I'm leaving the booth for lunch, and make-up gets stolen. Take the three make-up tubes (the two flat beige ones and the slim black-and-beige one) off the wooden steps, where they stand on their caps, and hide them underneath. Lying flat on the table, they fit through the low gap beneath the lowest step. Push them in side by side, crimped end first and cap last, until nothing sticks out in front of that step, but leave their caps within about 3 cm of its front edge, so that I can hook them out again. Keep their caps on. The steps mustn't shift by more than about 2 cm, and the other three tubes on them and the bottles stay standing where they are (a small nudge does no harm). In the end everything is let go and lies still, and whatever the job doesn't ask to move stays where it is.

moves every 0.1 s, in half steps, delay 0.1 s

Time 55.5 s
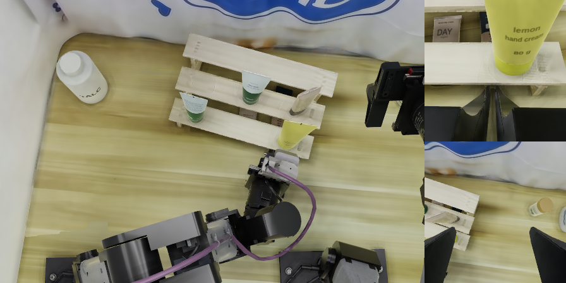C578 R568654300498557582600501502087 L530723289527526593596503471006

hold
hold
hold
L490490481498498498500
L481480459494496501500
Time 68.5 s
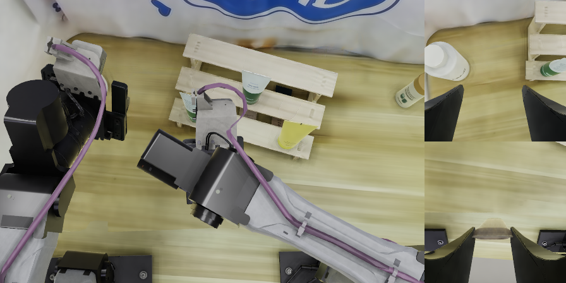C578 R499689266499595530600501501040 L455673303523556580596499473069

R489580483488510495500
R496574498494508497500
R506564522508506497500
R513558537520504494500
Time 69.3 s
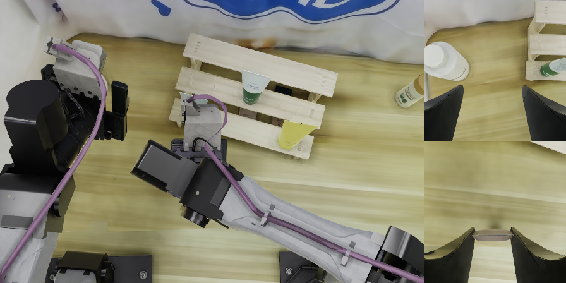C578 R493707275495589546600505500041 L455673303523556580596499473069

R539548559547506486490
R539548557549506484504
R541534537537506483500
R543532533532506479490
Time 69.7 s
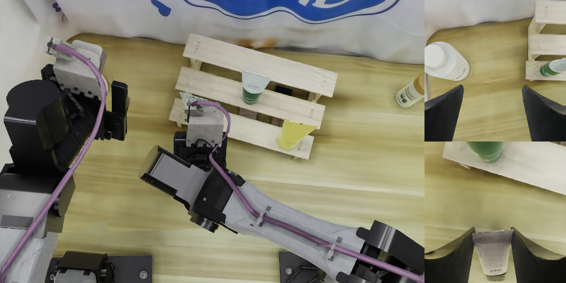C578 R493713284496576565600507498041 L455673303523556580596499473069

R536536527533504481490
R532542525531502481504
R535534513520502480500
R537532511518504480500
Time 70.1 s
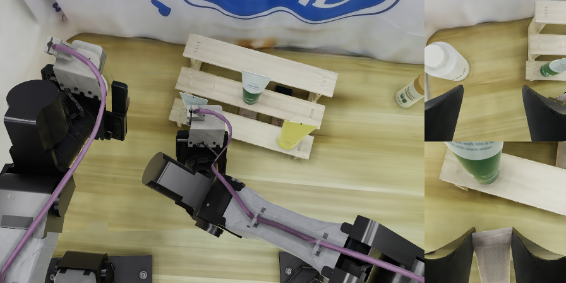C578 R494716289497566575600507498040 L455673303523556580596499473069

R533528509519502484500
R531530507517502485500
R532524501511502483500
R528524502511502485500
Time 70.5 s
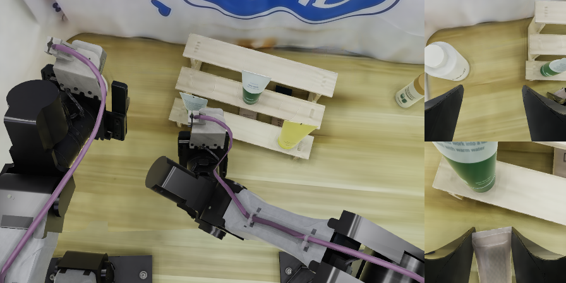C578 R495718291498560580600505498040 L455673303523556580596499473069

R526524504513502487500
R526528504515502487500
R528528502513502485500
R530522497509502485500
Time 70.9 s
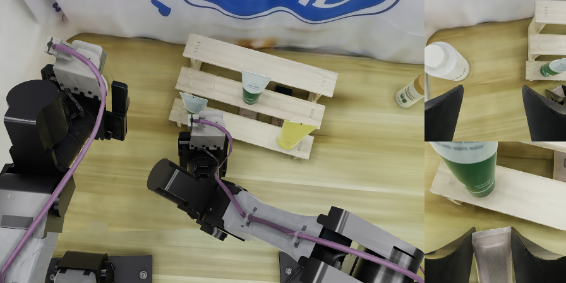C578 R494720293498554584600506499039 L455673303523556580596499473069

R530518495505502486500
R526514494503502488500
R524514494501502490500
R522514494501502490500
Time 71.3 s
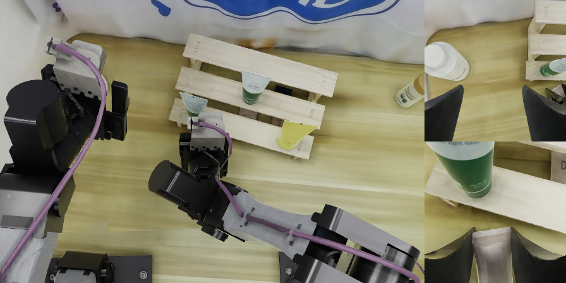C578 R495720293499553585600504499039 L455673303523556580596499473069

R522514494501502490500
R518512494501502492500
R512508495
R504504498
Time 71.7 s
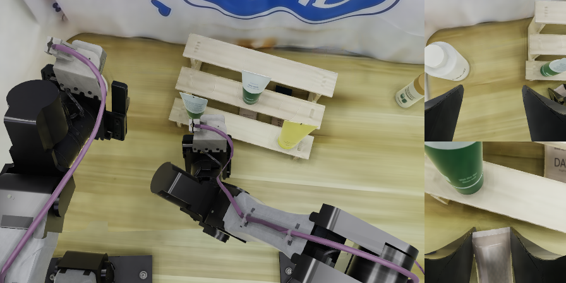C578 R498722293502553585600500498038 L455673303523556580596499473070

hold
hold
hold
hold
R500500500500500502514
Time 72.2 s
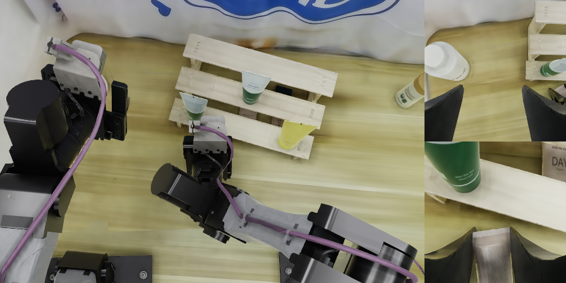C578 R498722292502552585600499498038 L455673303523556580596499473070

R500500500500500502511
R500500500500500502506
hold
hold
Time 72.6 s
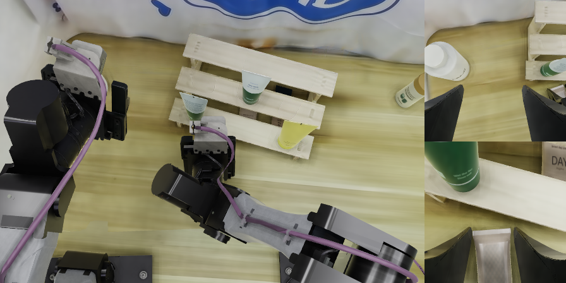C578 R498722292502552585600499498049 L455673303523556580596499473070

hold
R498498500500500500517
R498498500500500500517
R498498500500500500510
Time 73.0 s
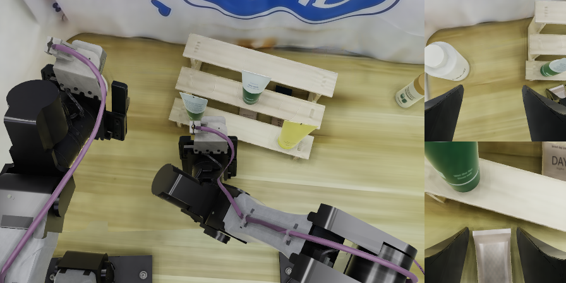C578 R498722292502552585600499498065 L455673303523556580596499473070

hold
hold
hold
R498492474502500500521
R495484446504500500521
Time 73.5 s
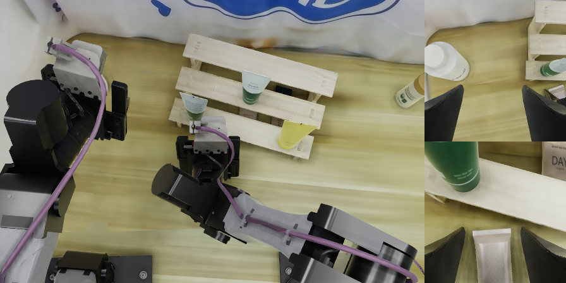C578 R499723291503552585600497498074 L455673303523556580596499473070

R490478429506502505512
R486476427507504511500
R484480435507506517500
R482484447506508522500
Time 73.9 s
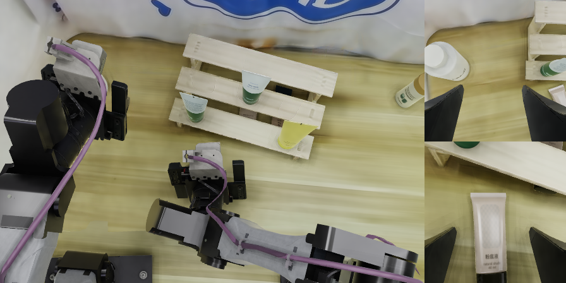C578 R499722278504551586600490501086 L455673303523556580596499473070

R480486458506508524500
R478486478504508522500
R479488484506508520493
R485492485505508514493
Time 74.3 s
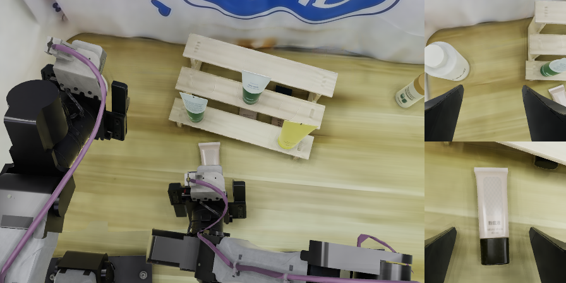C578 R498721271502550586600495500084 L455673303523556580596499473070

R487498483503506512500
R487498485503506512500
R487498487503504510500
R487498487503504510500
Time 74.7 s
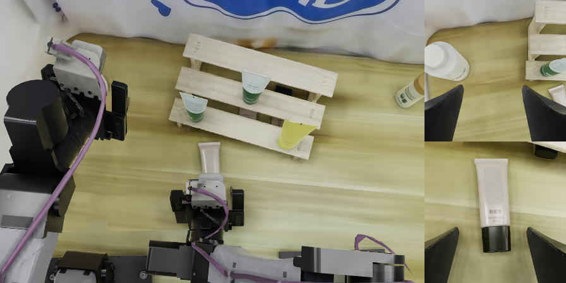C578 R498722268502550586600497499080 L455673303523556580596499473070

R487498489503504508500
R487496489503504508500
R488496495503504508500
R488494499503504508500
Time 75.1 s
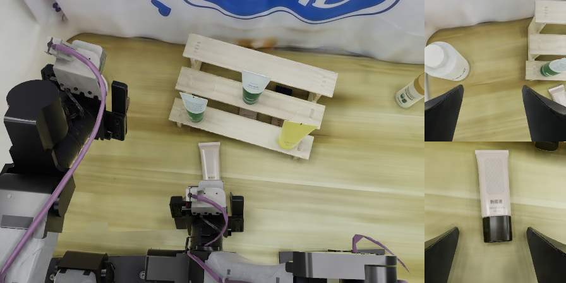C578 R498723265502550586600497499080 L455673303523556580596499473070

R490494503502504506500
R490494503502502506500
R490494503502502506500
R492494503
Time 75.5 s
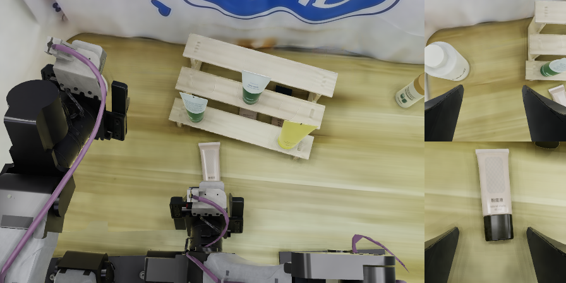C578 R498723265503550586600498498080 L455673303523556580596499473070

R490494503
R494496501
hold
hold
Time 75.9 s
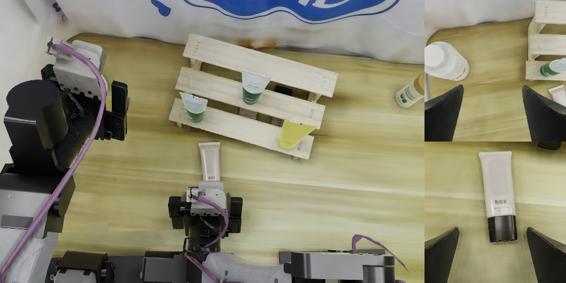C578 R497722266502549587600501497080 L455673303523556580596499473070

hold
hold
R500500500500500498460
R500500500500500498460
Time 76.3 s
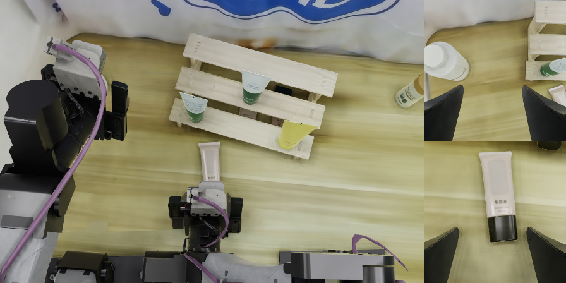C578 R497722266502549587600501497062 L455673303523556580596499473070

R500500500500500500465
R500500500500500500486
R500500500500500500492
R500500500500500500494
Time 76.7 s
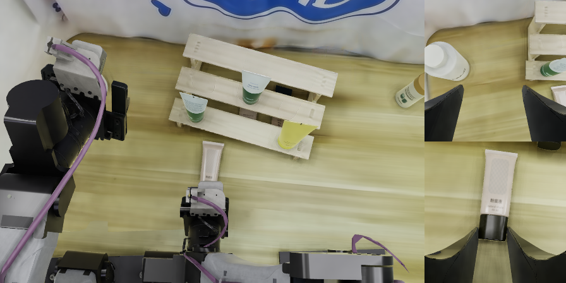C578 R497722266502549587600500497033 L455673303523556580596499473070

R500500500500500500494
R500500500500500500494
R502498520502502500504
R501496538504504500500
R507496558504506498500
R520498573505510492500
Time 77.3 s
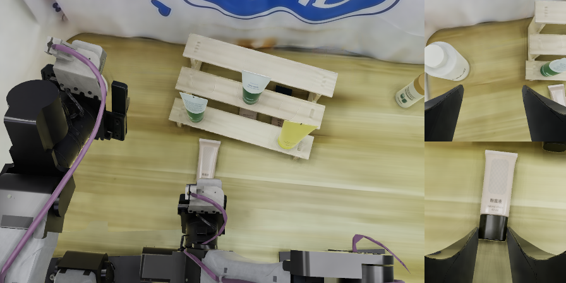C578 R494721269502549587600506495033 L455673303523556580596499473070

R528500576507508485500
R530502576507508483500
R532506576504508480500
R535510577504508478500
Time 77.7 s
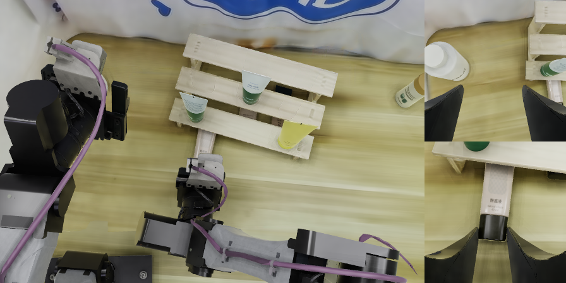C578 R494721282506546589599508489033 L455673303523556580596499473070

R530510574502508480500
R527506564502506482500
R520502550501504486500
R513498533501502490500
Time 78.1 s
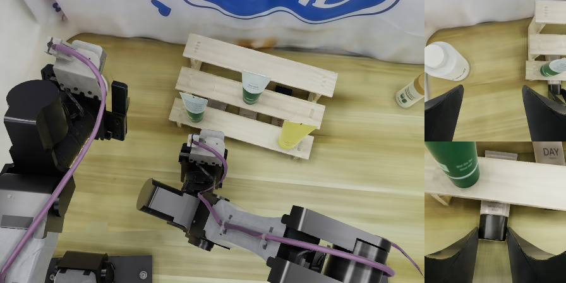C578 R497722292513544589599503484033 L455673303523556580596499473070

R508498519499500492500
R503498512499500494540
R503498512500500496539
R505500512500500498524
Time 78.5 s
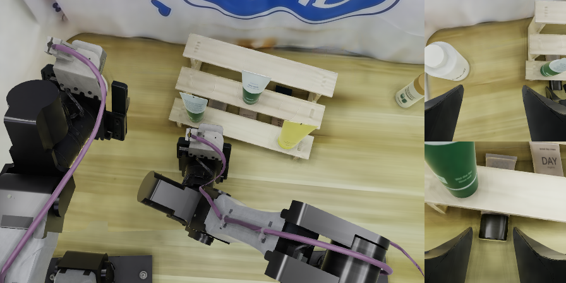C578 R497722293514543589599500485071 L455673303523556580596499473070

R507500509
R508502505
R504504502
R501504490504500500500
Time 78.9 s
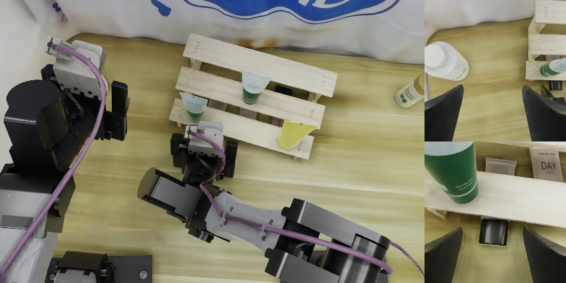C578 R497721294514543589599500484071 L455673303523556580596499473070

R498504480508500499500
R500504474512500497500
R499504470512500499500
R504504472512502499500
